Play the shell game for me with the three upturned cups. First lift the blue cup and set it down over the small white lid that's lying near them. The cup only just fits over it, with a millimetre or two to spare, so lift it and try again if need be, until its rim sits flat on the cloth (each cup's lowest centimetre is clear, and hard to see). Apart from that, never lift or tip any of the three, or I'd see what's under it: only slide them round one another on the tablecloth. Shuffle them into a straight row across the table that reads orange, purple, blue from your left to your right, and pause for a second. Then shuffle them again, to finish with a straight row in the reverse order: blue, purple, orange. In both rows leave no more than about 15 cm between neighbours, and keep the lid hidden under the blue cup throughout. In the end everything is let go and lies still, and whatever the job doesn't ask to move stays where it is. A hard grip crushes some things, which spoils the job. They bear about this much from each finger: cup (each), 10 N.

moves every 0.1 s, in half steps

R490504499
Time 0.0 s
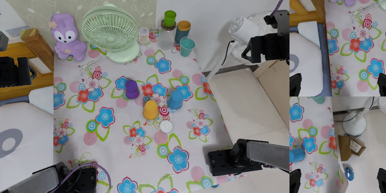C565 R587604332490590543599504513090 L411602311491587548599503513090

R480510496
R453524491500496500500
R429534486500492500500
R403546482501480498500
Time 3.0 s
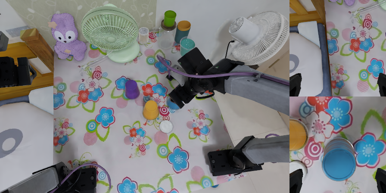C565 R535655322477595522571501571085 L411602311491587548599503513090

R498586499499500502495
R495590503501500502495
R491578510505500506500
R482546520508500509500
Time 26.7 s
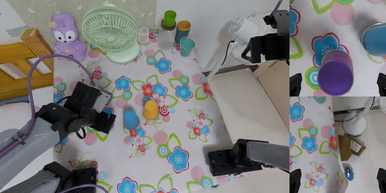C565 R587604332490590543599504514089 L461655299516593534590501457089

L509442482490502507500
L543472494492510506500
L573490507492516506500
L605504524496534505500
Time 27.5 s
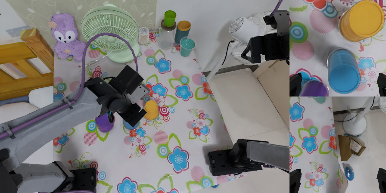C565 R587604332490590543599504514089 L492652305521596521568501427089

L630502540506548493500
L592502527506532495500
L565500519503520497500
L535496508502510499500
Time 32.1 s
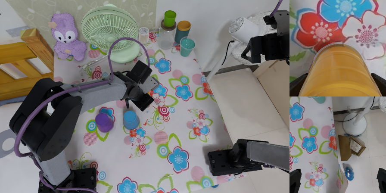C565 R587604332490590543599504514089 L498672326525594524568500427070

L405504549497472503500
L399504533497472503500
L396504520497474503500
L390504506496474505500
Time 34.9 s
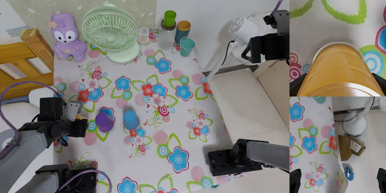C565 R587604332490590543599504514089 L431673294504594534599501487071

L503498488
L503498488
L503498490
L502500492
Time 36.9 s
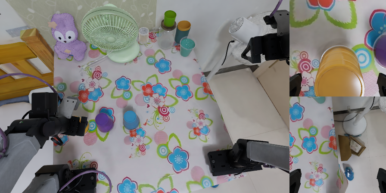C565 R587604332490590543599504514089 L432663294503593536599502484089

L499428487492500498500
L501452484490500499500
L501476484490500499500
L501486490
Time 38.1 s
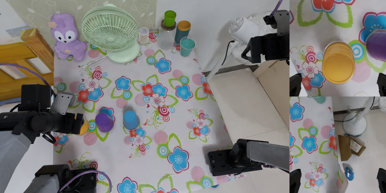C565 R587604332490590543599504514089 L432652293504595532599502484089

hold
hold
hold
hold
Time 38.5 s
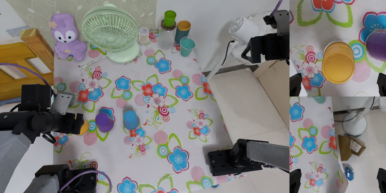C565 R587604332490590543599504514089 L432652293504595532599502484089

hold
hold
hold
hold
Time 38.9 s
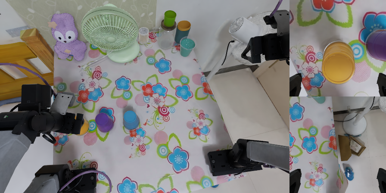C565 R587604332490590543599504514089 L432652293504595532599502484089

hold
hold
hold
L500510500501498498495
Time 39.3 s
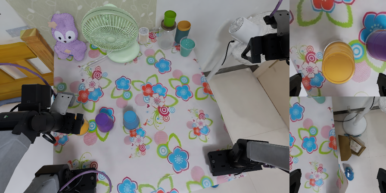C565 R587604332490590543599504514089 L432652293504595532599502484088

L499518502501494498495
L498540501501480498495
L498562501500466500500
L496578501500468500500
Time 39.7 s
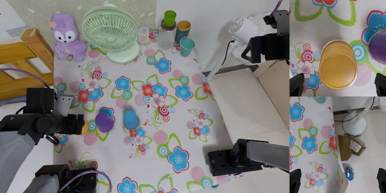C565 R587604332490590543599504514089 L432658292502595531600500492083

L496578507504474501500
L494568513508482502500
L496558515510490503500
L497542518510494503500
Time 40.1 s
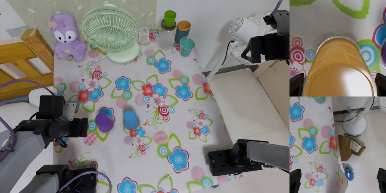C565 R587604332490590543599504514089 L432668291500596529600500500083

L497530516510496503500
L498518514508496502500
L498510508506498502500
L499508504503498503495
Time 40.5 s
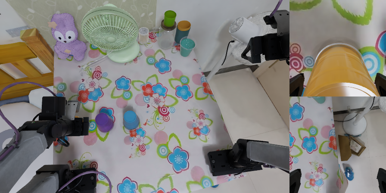C565 R587604332490590543599504514089 L432671294500595532600500501083

L499508498501498502495
L499510496499498502495
L500510494499498502495
L499508496499498502495
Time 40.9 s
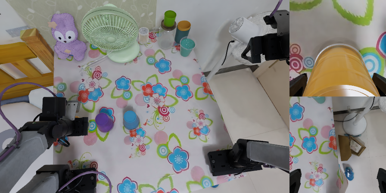C565 R587604332490590543599504514089 L432672294499594533600500502076

L499506498499500502495
L498502499499500502495
L500500500500500500495
hold
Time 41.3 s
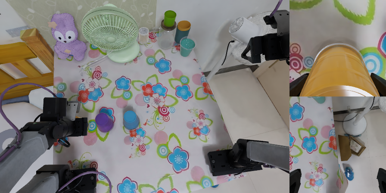C565 R587604332490590543599504514089 L431672294498594533600501502070

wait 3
L499500504
L495500511500498500500
L490502528500496500500
L485502544500494500500
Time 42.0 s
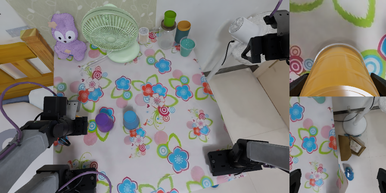C565 R587604332490590543599504514089 L431672294498594533600501502070

L484498562502494501500
L484498570502494501500
L488500571
L491500574
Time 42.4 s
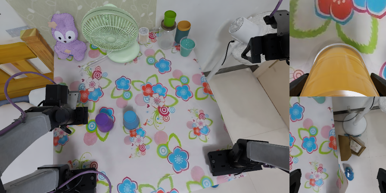C565 R587604332490590543599504514089 L430673305498595532600501504070

L499498575502502501500
L507498575502504501500
L523498573502510501500
L536498571502514501500
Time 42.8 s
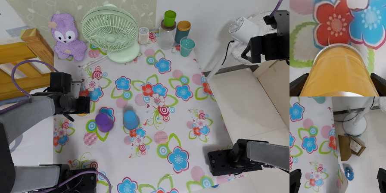C565 R587604332490590543599504514089 L432673317498595532600502501070

L550498564502518499500
L559498561502520499500
L570498554501524498500
L580500548500526500500
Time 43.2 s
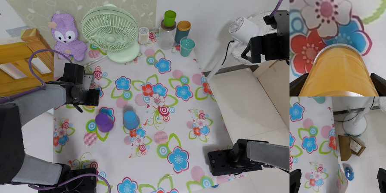C565 R587604332490590543599504514089 L439673325501594533600502492070

L587500538500526500500
L591500531498526499500
L591500522498526499500
L591500516496526499500
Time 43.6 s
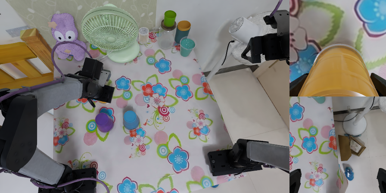C565 R587604332490590543599504514089 L456673331506594533597503474070

L593502508496526499500
L594502504496526499500
L596502501496526499500
L596502499496526499500
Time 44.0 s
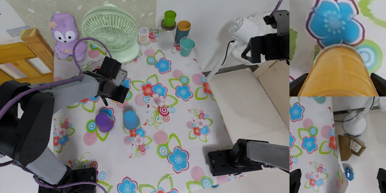C565 R587604332490590543599504514089 L472673332511594532592503460070

L595502494496526499500
L596502490496524499500
L596502486496524499500
L596502484494524498500
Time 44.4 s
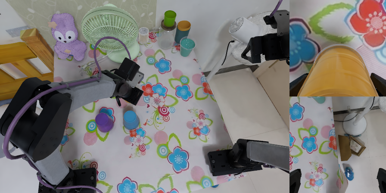C565 R587604332490590543599504514089 L488673330515594531585503447070

L593504481494524500500
L593504479494524500500
L591504474496522501500
L592504470496522501500
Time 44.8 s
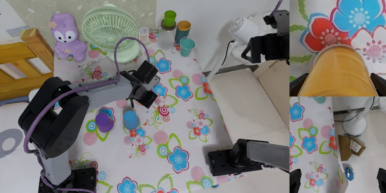C565 R587604332490590543599504514089 L503673327519594528577503437070

L589504467496522501500
L589504467494522500500
L585504464494522500500
L586504462496522501500
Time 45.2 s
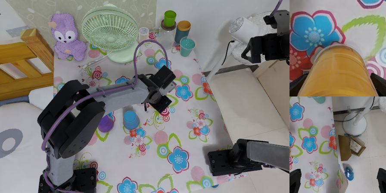C565 R587604332490590543599504514089 L516672323522594526570503429070

L582506455496522501500
L583504451496522501500
L578504448496522501500
L574502444495522503500
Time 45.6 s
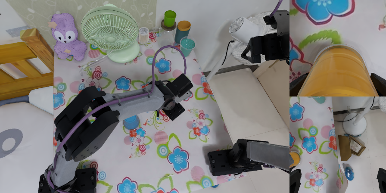C565 R587604332490590543599504514089 L531672314526594523560503420070

L559502448495518503500
L549500454495516503500
L530500467496510501500
L521502479496508501500
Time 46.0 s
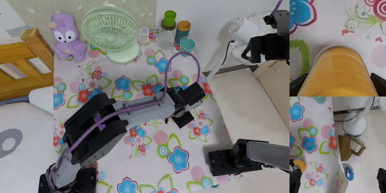C565 R587604332490590543599504514089 L539672307527594520553503415070

L512504489496504501500
L507504496
L507504498
L509504498
L509504498
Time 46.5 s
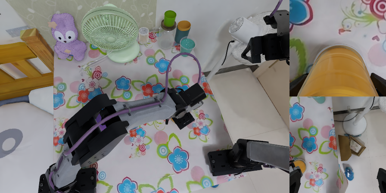C565 R587604332490590543599504514089 L539672306527594520552503415070

L509504498
L507502498
hold
hold
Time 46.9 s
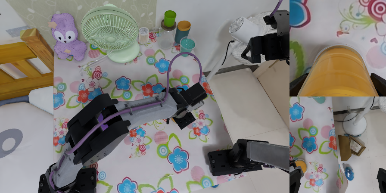C565 R587604332490590543599504514089 L540672306527594519552502415070

hold
hold
L500502500500500500520
L500502500500500500520
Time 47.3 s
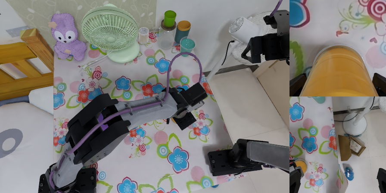C565 R587604332490590543599504514089 L540672306527595518552502415077

L500502500500500500512
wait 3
L498486499
L496472499
L492436498
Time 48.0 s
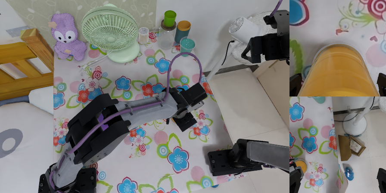C565 R587604332490590543599504514089 L540673306526595518552502415089

L493398496
L491368495
L489348495504500495500
L473364492504500495500
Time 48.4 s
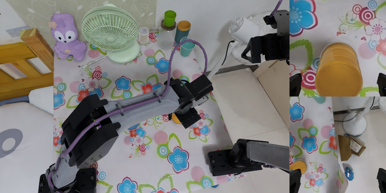C565 R587604332490590543599504514089 L540658306526595518552501415089

L458392488
L417436484499496502500
L390464485499492502500
L353482484499480502500
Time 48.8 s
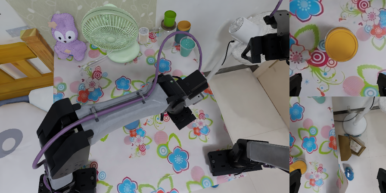C565 R587604332490590543599504514089 L528651302524596516553501415089

L341480496503468497500
L339476501509456492500
L343476504511448491500
L341484504511442491500
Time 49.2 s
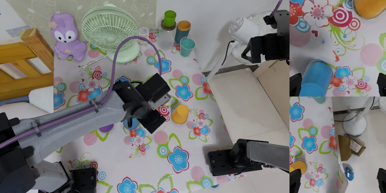C565 R587604332490590543599504514089 L502650298520596520569501427089

L338492505510440495500
L335500502509442496500
L334504500509448496500
L349508498507460498500
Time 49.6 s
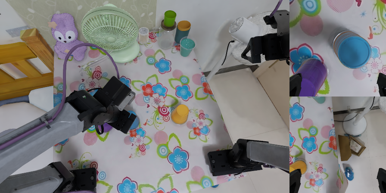C565 R587604332490590543599504514089 L475651298515595527587501450089

L366508497507472498500
L406508496506488500500
L434510491
L467504491
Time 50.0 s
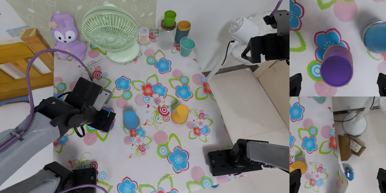C565 R587604332490590543599504514089 L460652298511595530592502460089

L485502494
L492500493
L492500493
L491500495
